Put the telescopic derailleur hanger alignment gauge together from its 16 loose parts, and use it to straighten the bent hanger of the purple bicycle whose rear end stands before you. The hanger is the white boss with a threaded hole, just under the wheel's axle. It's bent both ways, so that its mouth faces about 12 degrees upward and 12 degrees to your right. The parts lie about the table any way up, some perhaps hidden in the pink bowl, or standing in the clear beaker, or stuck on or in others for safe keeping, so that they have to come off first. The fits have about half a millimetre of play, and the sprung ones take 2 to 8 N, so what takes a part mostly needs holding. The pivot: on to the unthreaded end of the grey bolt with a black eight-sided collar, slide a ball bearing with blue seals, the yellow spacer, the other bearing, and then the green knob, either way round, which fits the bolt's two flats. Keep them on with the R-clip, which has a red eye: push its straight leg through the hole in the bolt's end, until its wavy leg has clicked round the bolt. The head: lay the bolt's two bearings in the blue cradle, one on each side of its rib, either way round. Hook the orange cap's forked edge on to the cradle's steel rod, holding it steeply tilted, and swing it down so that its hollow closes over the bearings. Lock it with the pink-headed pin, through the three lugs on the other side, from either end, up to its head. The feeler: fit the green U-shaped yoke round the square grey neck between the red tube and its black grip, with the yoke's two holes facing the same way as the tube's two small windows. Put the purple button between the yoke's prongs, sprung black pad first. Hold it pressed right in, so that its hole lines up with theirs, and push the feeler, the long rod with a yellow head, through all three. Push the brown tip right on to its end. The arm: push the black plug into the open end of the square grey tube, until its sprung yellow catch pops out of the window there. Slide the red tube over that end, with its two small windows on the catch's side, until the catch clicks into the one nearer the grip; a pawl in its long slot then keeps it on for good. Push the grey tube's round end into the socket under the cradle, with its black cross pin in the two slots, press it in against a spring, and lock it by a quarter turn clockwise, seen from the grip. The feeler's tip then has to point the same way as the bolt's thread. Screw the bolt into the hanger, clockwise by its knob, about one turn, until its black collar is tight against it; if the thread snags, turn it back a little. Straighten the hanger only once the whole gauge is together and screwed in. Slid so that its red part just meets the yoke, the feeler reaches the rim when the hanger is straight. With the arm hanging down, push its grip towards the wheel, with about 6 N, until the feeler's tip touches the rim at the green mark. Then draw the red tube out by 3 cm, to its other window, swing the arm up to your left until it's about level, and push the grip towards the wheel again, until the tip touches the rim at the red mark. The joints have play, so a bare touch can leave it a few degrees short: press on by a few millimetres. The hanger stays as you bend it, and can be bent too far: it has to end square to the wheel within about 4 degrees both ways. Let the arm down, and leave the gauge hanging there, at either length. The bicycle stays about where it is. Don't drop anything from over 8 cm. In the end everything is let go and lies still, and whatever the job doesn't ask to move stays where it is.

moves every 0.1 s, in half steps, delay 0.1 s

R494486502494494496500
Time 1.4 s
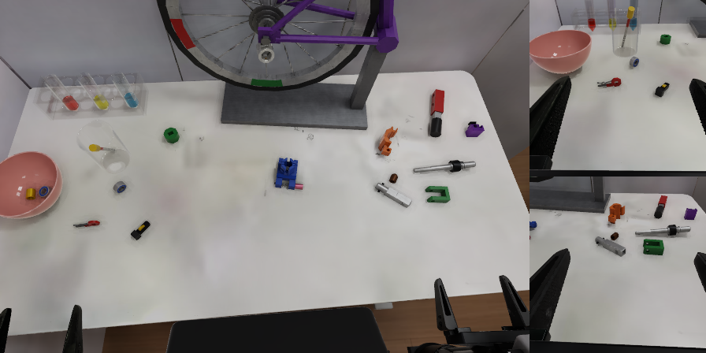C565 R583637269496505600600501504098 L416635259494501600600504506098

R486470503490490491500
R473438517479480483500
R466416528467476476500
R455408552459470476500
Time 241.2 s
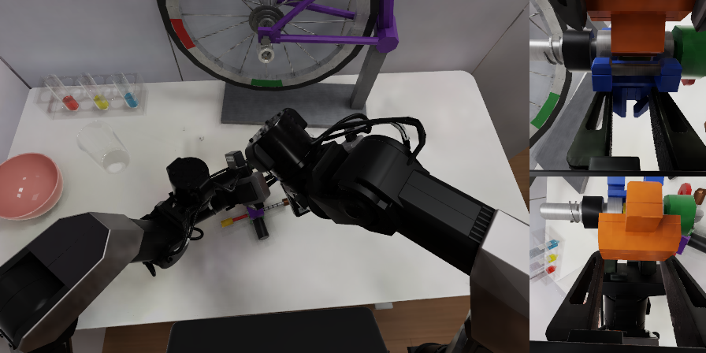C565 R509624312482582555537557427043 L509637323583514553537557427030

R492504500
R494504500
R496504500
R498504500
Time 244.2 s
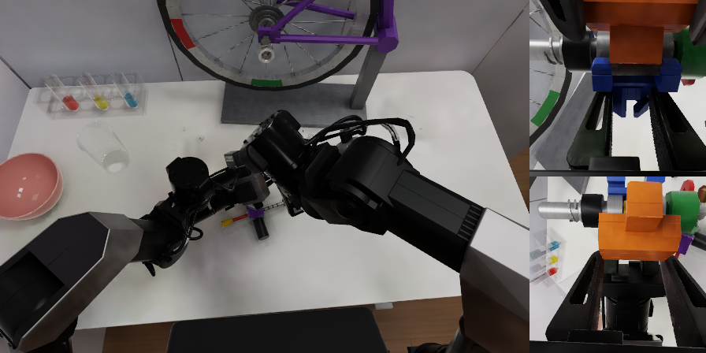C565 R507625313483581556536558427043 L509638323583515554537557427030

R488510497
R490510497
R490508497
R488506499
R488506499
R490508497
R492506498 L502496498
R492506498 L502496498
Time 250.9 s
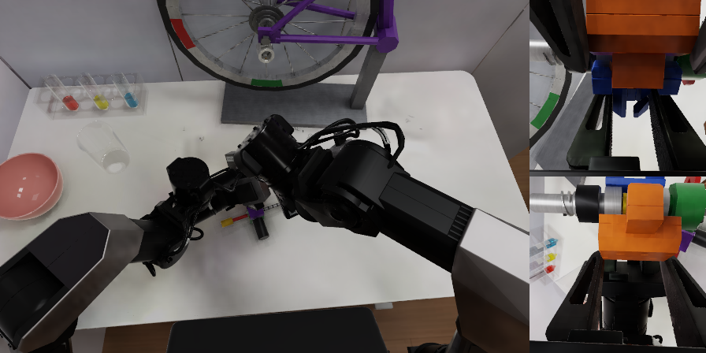C565 R505626312482581555537558427043 L509637322583514553537557427030

R506500502489484519490
R510496503482474535490
R514492503478468545490
R516492503475466551490 L502496496
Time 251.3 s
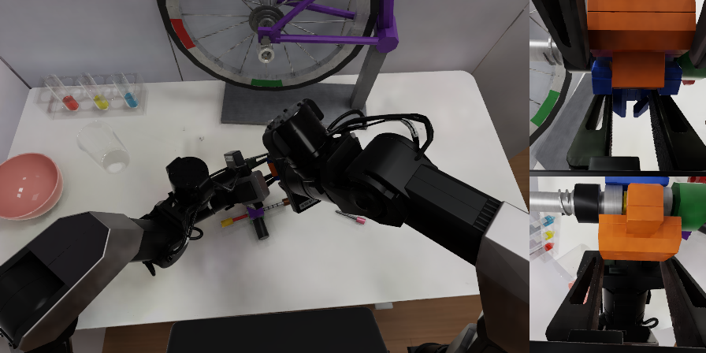C565 R506627313462581544538557427043 L509638323583515554537557427030

R516492503475466551490 L502496496
R516496505475466551490 L502498498
R514502507473466551490
R512506509476468545490 L500504500
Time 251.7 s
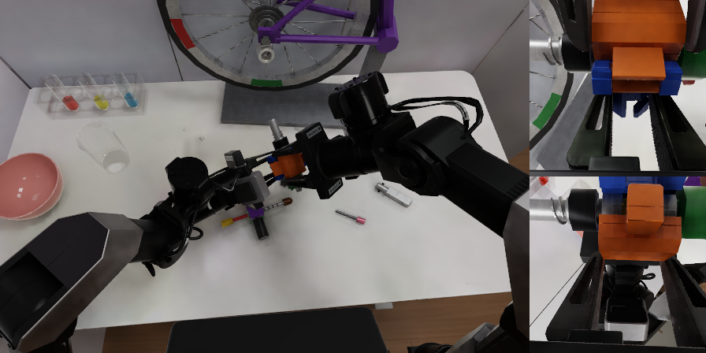C565 R507626313427566516537558427043 L509636323584514553537558427030

R507508510478470539490 L500506500
R506508508485482525490 L500506502
R504510506491492514490 L498506502
R502506504496498504490
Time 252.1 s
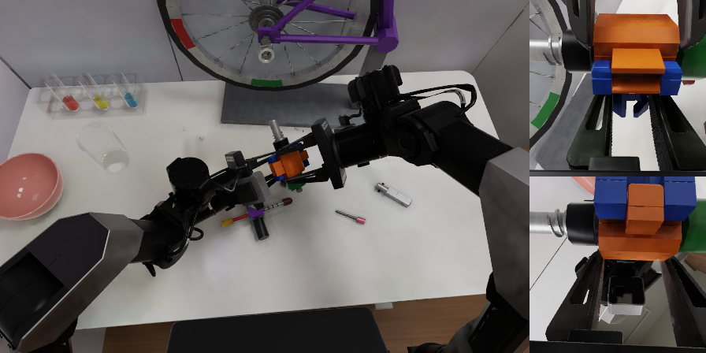C565 R508627314413548494536557426043 L509637322583515553537557427030

hold
hold
hold
R500500500500500500514
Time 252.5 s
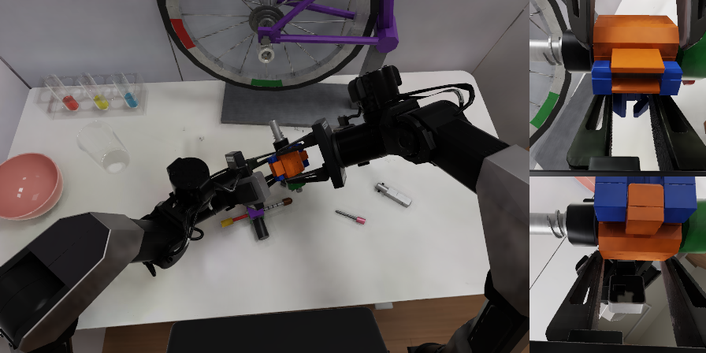C565 R509627314412547493536557426043 L509637323583515553537557427030

R500500500500500500509
R500500500500500500507
hold
hold
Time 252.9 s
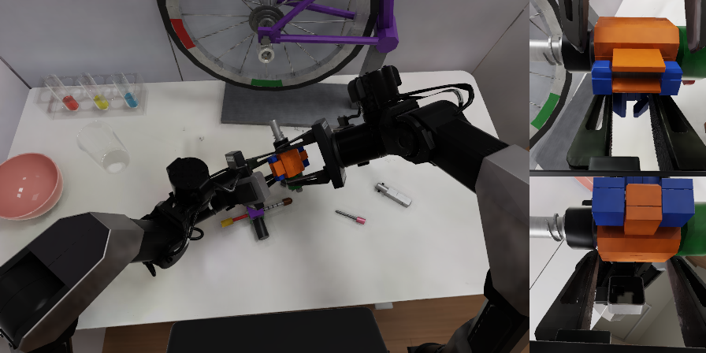C565 R509627314412547493536557426052 L509637322584514553537558427030

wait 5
R512490501
R526482501502500502500
R544484502498508494500
R558490505495516486500
R562506495487530471500
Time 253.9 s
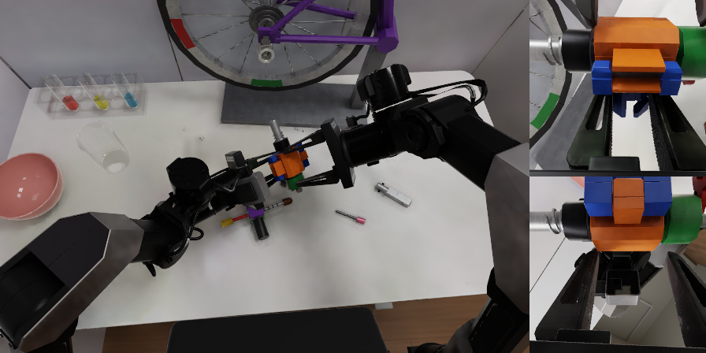C565 R513626314414550493537554424052 L509637322583514553537558427030

R563526485478544457500
R563536473475550451500
R565536473477552449500
R563546473475550449500
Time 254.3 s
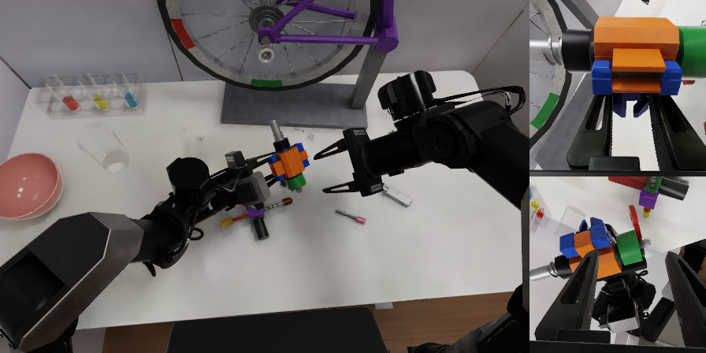C565 R527633313434575509521530407052 L509637322583514553537557427030

R563560473473550447500
R563580473473550447494
R562596471471548446494
R562602471469548446500
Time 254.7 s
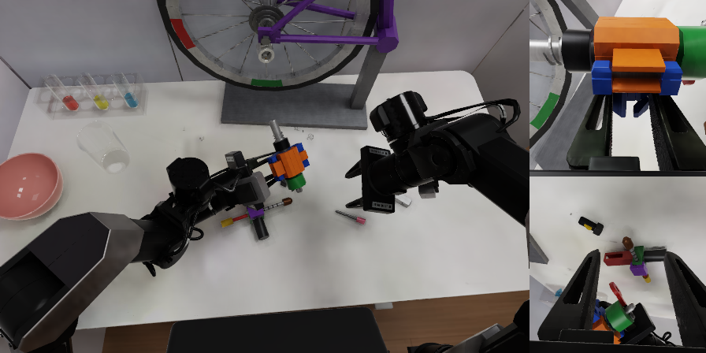C565 R541645309471595513490511401048 L509637322583514553537557427030

R559604473469546448500
R541580480476532463500
R527560483481520475500
R515532491491510487500
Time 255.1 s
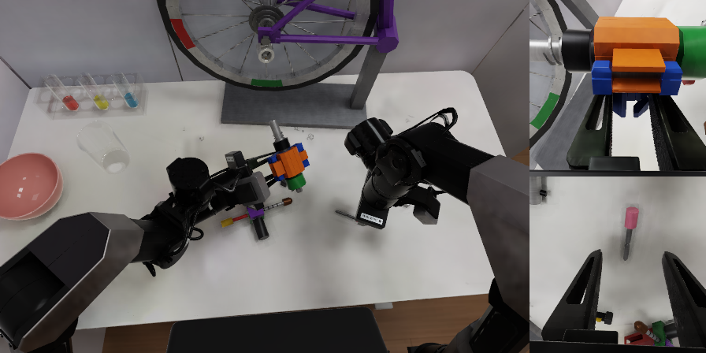C565 R551661305502600501463501407047 L509637322583514553537557427030

R506514494494502494500
R502504498
hold
hold
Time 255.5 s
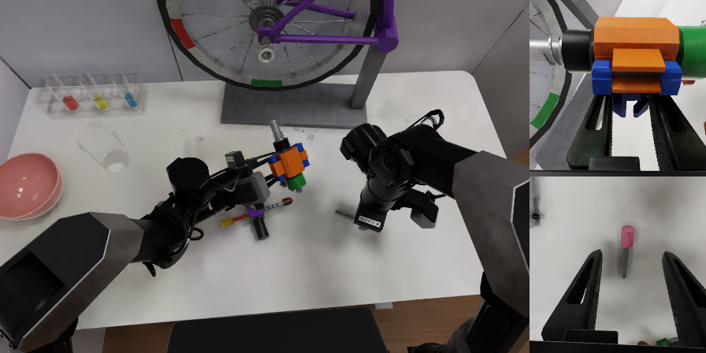C565 R552664304506600497460500408047 L509637322583514553537557427030

hold
R500510502500500500483
R498522504502502500483
R498532504500504498491
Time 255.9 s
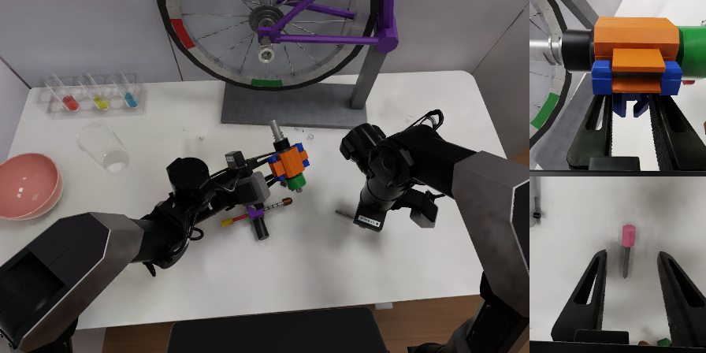C565 R552664305506600498460501408035 L509637322583514553537557427030

R502534500
R500530500
R502524500
R502520498500502498500
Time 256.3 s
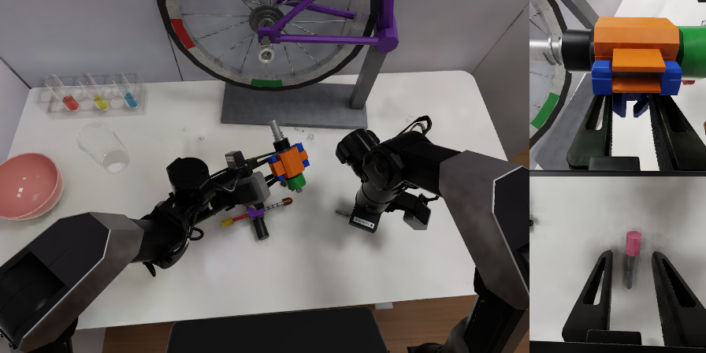C565 R552669305507600498459501409030 L509637322583514553537557427030

R504518498
R504516498
R504516500
R504514500
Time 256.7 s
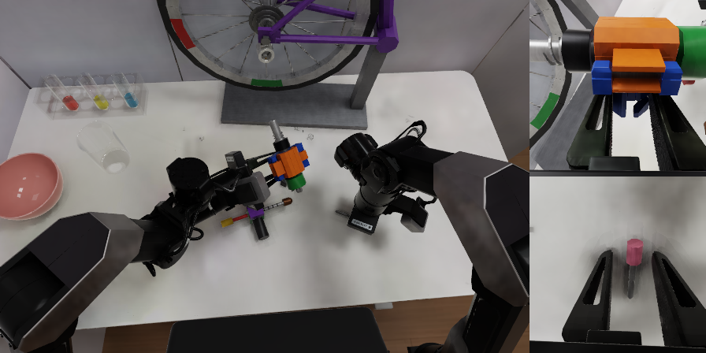C565 R552672305507600498458502409030 L509637322583514553537557427030

R504510500
R504506500
R502504500498500500470
R502504500498500500470
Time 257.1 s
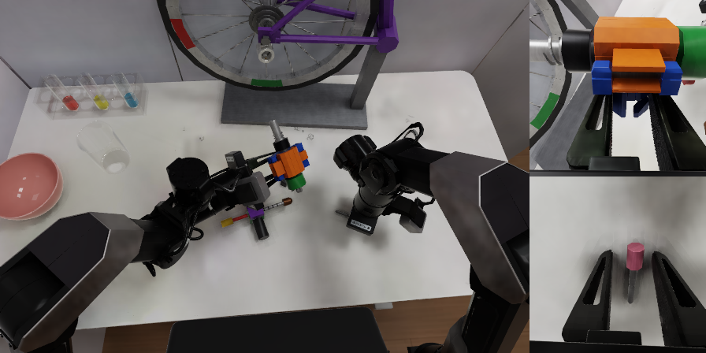C565 R552674305507600498458501409023 L509637322583514553537557427030

R502502500500500500484
R502504498500500500489
R502502500500500500490
R502502500500500500490
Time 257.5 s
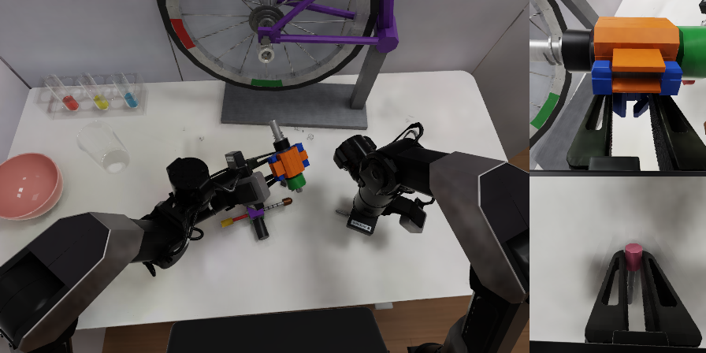C565 R552674305507600498458501409011 L509637322583514553537557427030

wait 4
R500484500
R498468502
R492440504506494502490
R485418509512486505490
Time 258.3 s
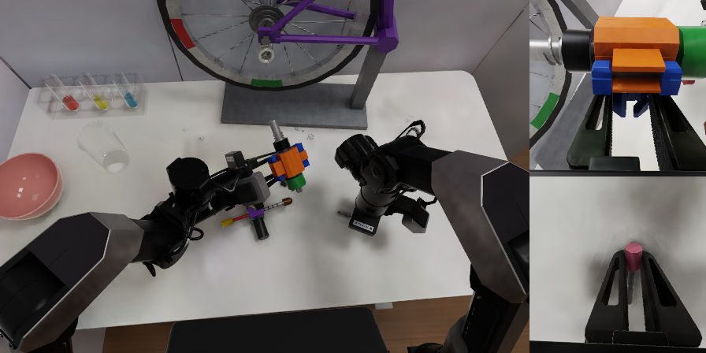C565 R553672304508600496459500409011 L509637322583514553537557427030

R475406515526464507490
R465406522540446510490
R457400524545436512490
R455392524549432515490
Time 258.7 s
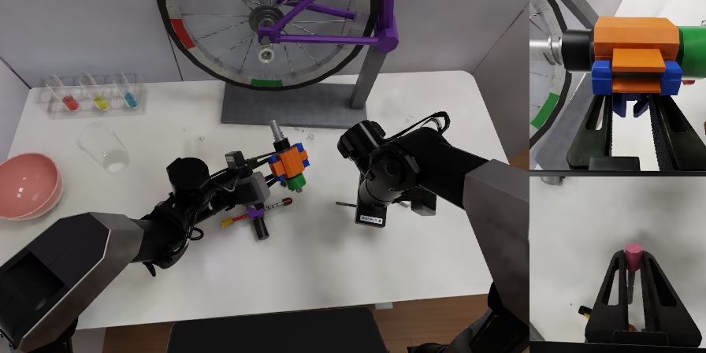C565 R549658308504599513486513402011 L509637322583514553537557427030

R453390522549432517490
R455390520549434517490
R457388522549434517490
R461386522549434517490
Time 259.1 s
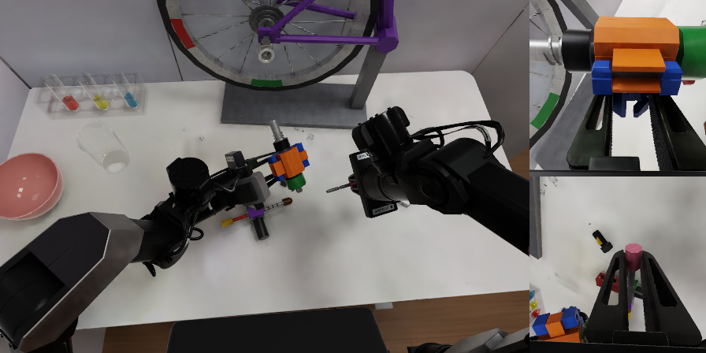C565 R541640314483590539531543415011 L509637322583514553537557427030

R463400522547434516490
R465414522547436514490
R467440520545438512490
R467458520545436512490
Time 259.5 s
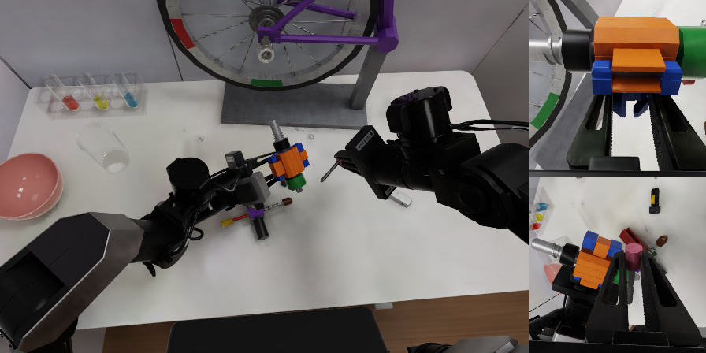C565 R532624318452573549560568458011 L509637322583514553537557427030

R469468522543436512490
R469468526543436512490
R469472526542436510490 L509496478502506500490
R466478528540438510490 L516492459504514500490
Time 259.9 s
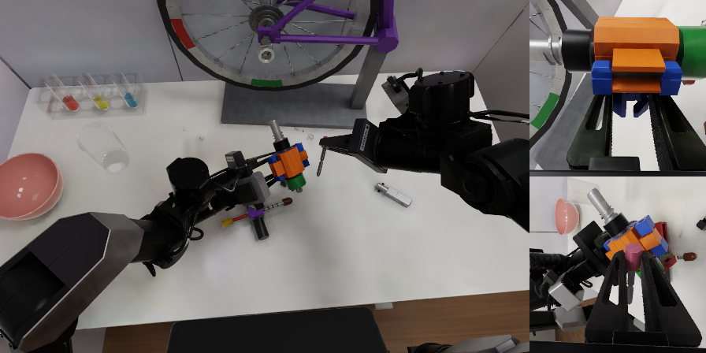C565 R524617321424553538561578514011 L509637322584514553537558427030

R466480528538438510490 L530486425508526502490
R466486528536440508490 L535486404510532503490
R477498521524456505490 L528490423508524502490
R483510509514472503490 L516496457504512502490
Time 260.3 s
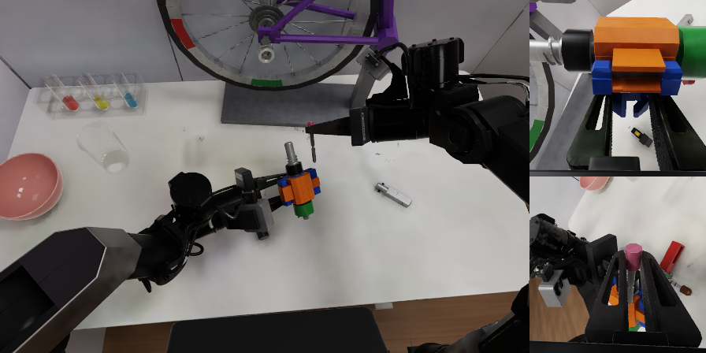C565 R518612324409540514540570560011 L514635308591513539523562425030

R495518488504486502490 L507498484
R499516472 L502500494
R502508470
R501494474
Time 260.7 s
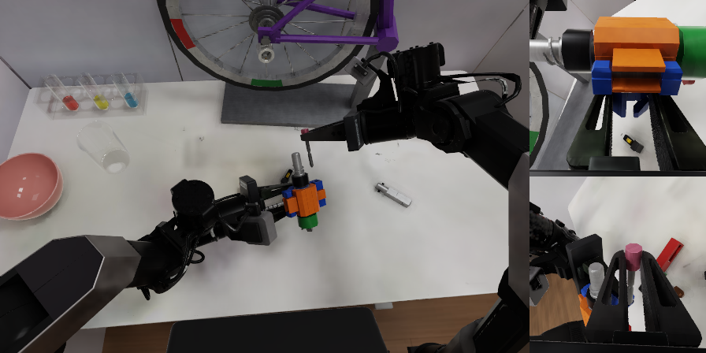C565 R517618324408540506534569564011 L515635305592514537521563425030

R499488484
R499486488
R496486492
R496488494
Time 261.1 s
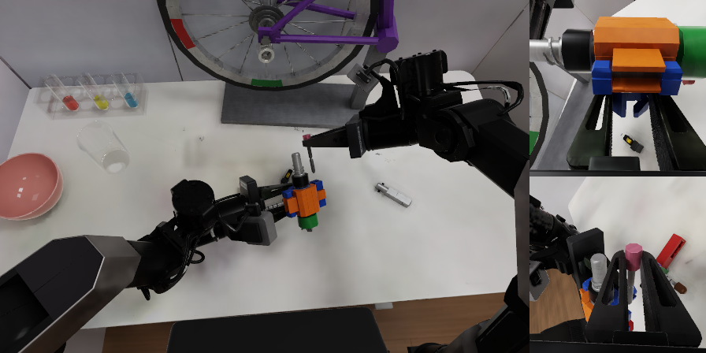C565 R518619322408539507534568565011 L515635305592514537521563425030

R496488494
R498488494
R498490496
R498494496
hold
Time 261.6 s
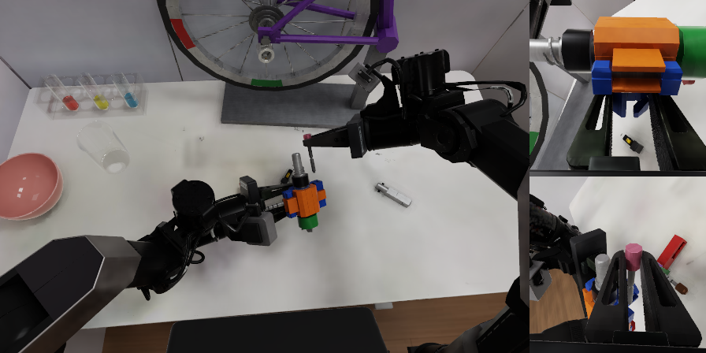C565 R518617321408539507534568565011 L515635305592514537520563425030

hold
hold
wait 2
R504498498
R508496494500502500490
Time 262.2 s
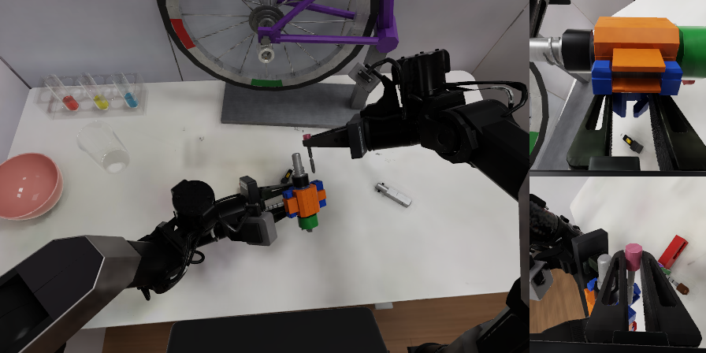C565 R517617321408539507533568565011 L515635305592514537520563425030

R508502492
R507504490
R504506492
R502504494
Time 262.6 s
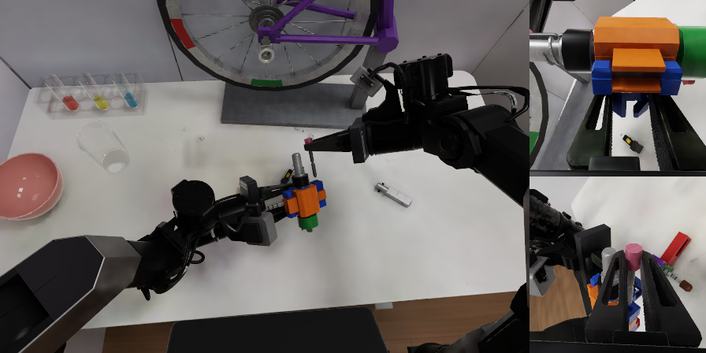C565 R518617319408538507533568565011 L515635305592514537520563425030

hold
hold
hold
hold
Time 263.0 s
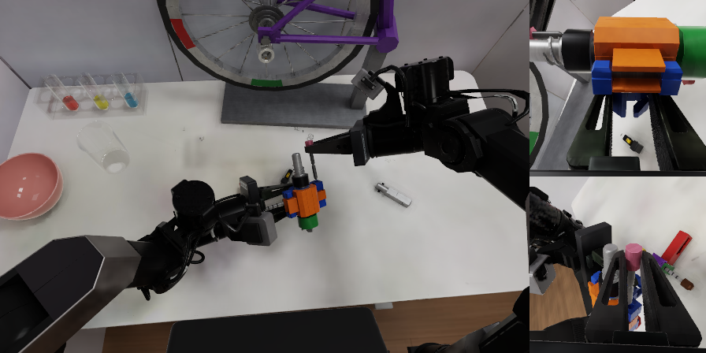C565 R518618318408538507533568565011 L515635305592514537520563425030

hold
R502498506
R501496512500502502490
R501500512
R502504502
R502506494
R502504494
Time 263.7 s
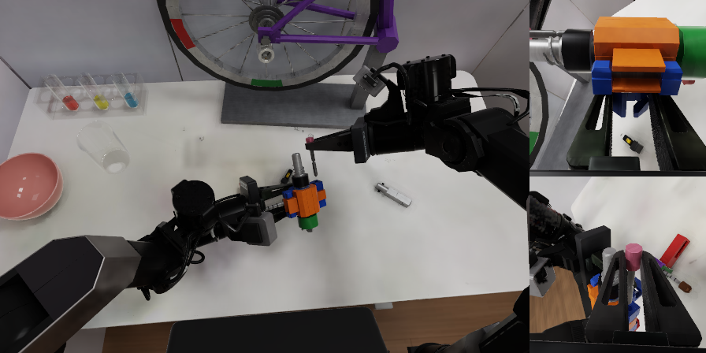C565 R518617319408538508533568565011 L515635305592514537520563425030

R502502496
hold
hold
hold
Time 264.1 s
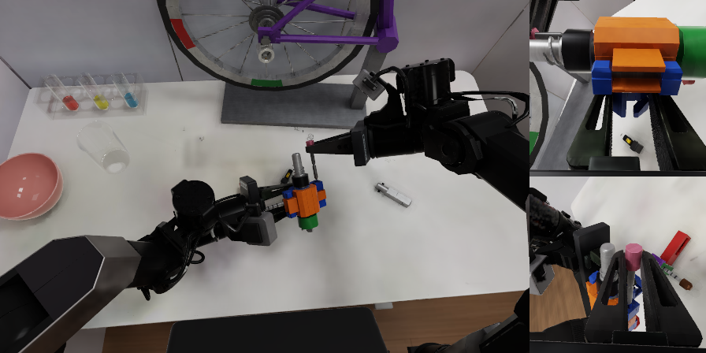C565 R519618319408538508533568565012 L515635305592514537520563425030

hold
R500502498
R498504494
R498504492
R500504492
R500506492
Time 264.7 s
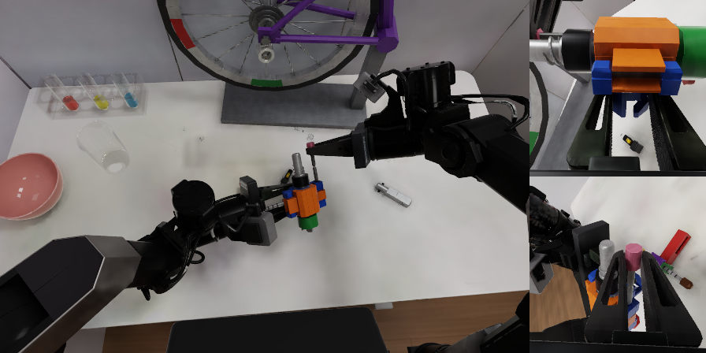C565 R519619318408538508533569565012 L515635305592514537520563425030

R501506490502498500490
R501506490
R501506490
R500506492
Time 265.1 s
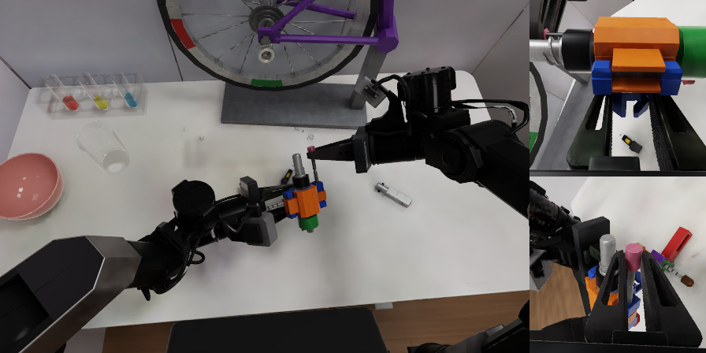C565 R519620317408537508533568565012 L516635305592514536520563425030

R500504496
hold
hold
hold
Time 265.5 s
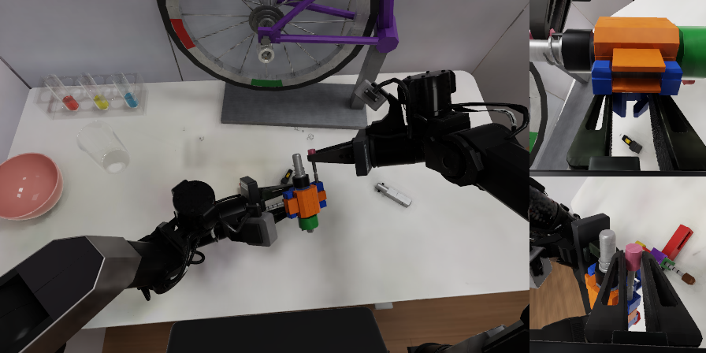C565 R519620316408537508533568565012 L516635305592514536520563425030

hold
R500502498
R500504496
R502506492
R503510488
R503512486
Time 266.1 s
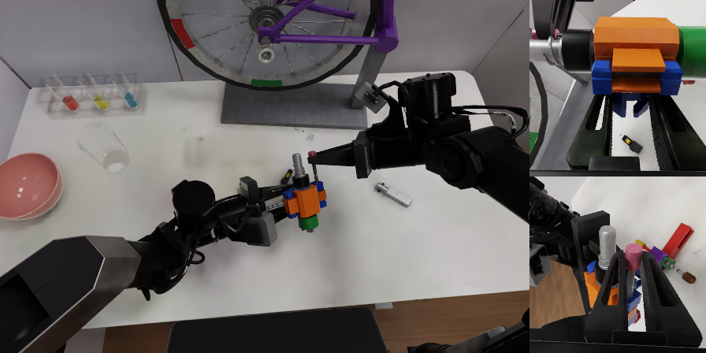C565 R520621315407537507533568565012 L516635305592514536520563425030

R503512484
R503512484
R505512482
R505516482
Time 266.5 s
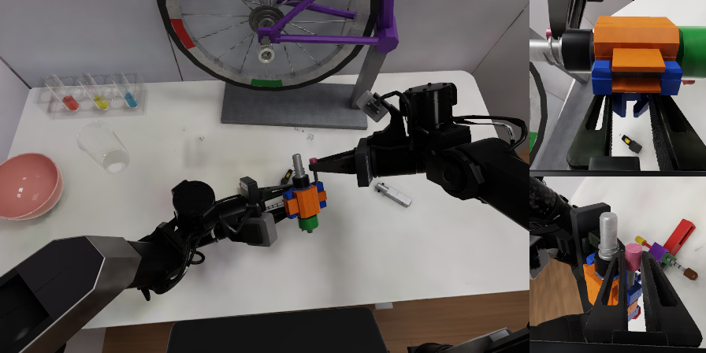C565 R520623313407536508532567566012 L516635304592514536520563425030

R505518482
R503516484
R503516484
R503512486 L500496502
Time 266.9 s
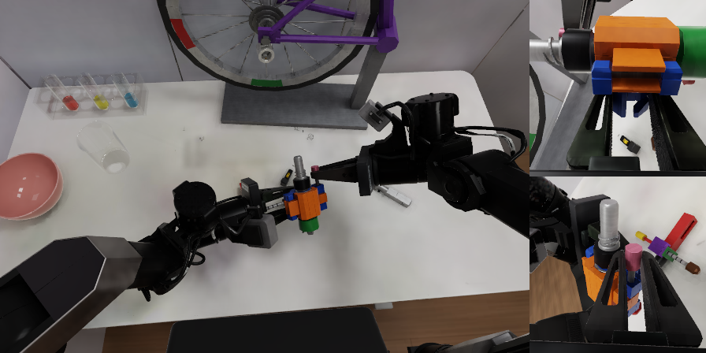C565 R521625310407536509532567567012 L516636304592514535519563425030

R503512486 L498496506
R503514484 L496496506
R501516484 L496496506
R501516486 L496494508
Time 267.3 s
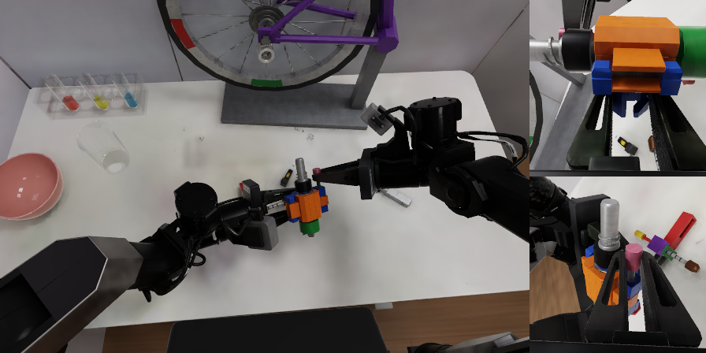C565 R522625310407536510533566567011 L516636303593515534518563424030

R500512492494500498490 L496492508
R498508498494500498490 L496494508
R498508498494498498490 L496494508
R498508496494498498490 L498496506
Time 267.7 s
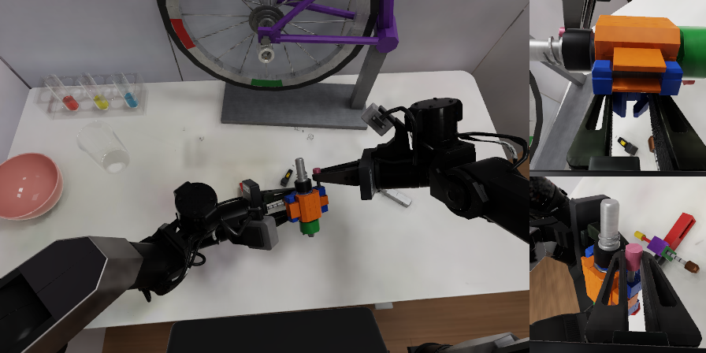C565 R522625310407536510533566568011 L516636303593514534518563424030

R500512494494498498490 L498498504
R500512492494498498490
R500512492494498498490
R500512492492498498490
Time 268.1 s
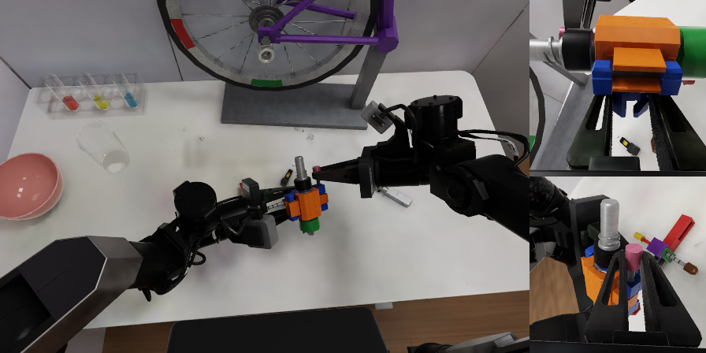C565 R521624310407536510533566568011 L516635304593514535519563425030

R500512492494500500490
R500512492494500500490
R500510492494498498490
R500508492
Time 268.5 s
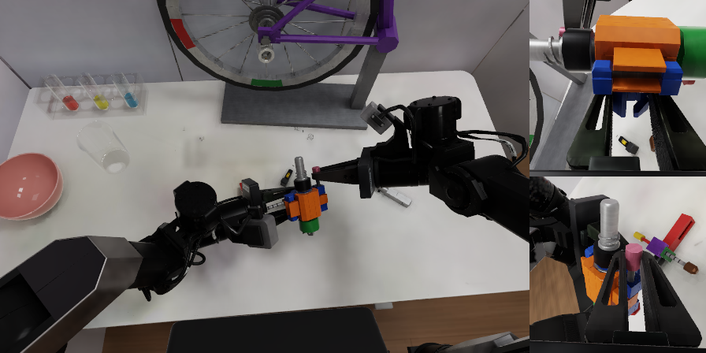C565 R521625310407536510533566568011 L516636304593515535519562424030

R500508492
R500508494 L498496502
R500508494 L498498502
R500508494
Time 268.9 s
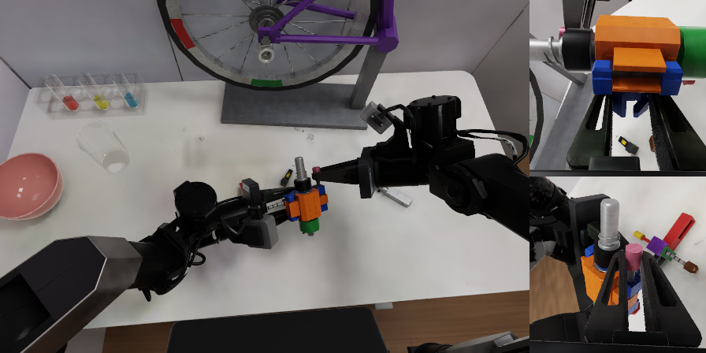C565 R521625310407537510533566568011 L516636303593515535518562424030

R500508494 L498498502
R500508494
R500508494 L498498502
R500508494 L498496502
R500508494 L498496502
R500508494 L496496506
R500508492 L493494510502496498490
R498508492494498500490 L493490514502496496490
R498508494492498500490 L491484518502494496490
R498510494492498500490 L491482520504492496490
R498512492490498497490 L491480520504492494490
R498512492490498497490 L491478520506492494490
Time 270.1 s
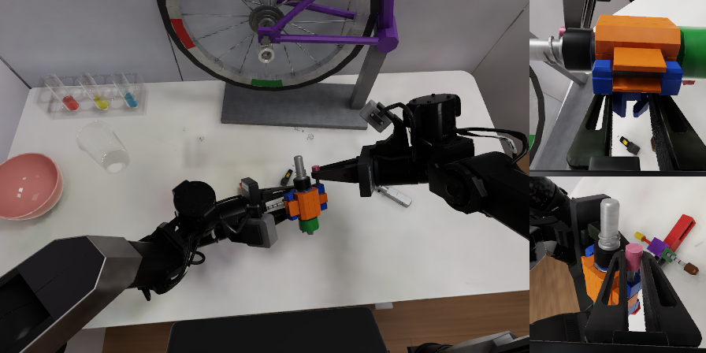C565 R521624310407536509532566568011 L516635304593514535519562424030

R498512492488498497490 L489474521506492494490
R499516488488498497490 L489476521506492494490
R501514488492500498490 L491480516506494496490
R503514488492502498490 L495488510504496498490
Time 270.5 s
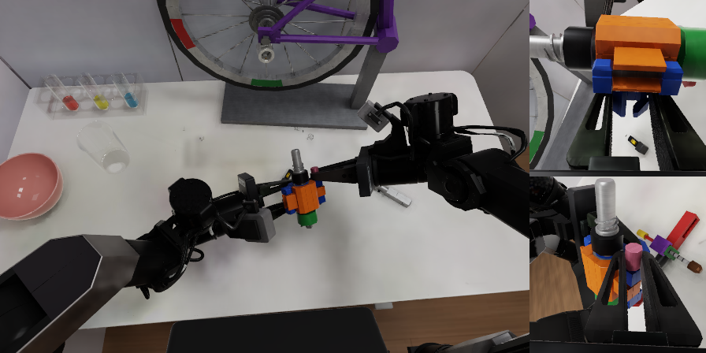C565 R521624310407537507532567567012 L515633306592512538523563426030

R503516486492502498490 L496488508
R503518484492500498490 L496488508
R503518484490500497490 L495486510504496496490
R503518484490500497490 L495486510504496496490
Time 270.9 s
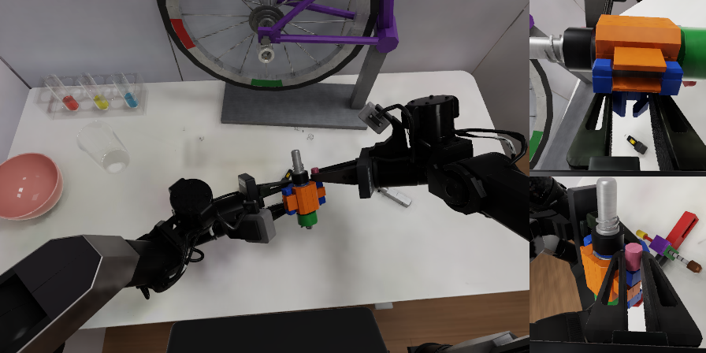C565 R521625310407537508532567567012 L515633306592512537522563425030

R503518484490500497490 L495486512504496496490
R503516488492500498490 L498488508504498498490
R503514490492500498490 L500492504
R504510494494500498490 L502498500502500500490
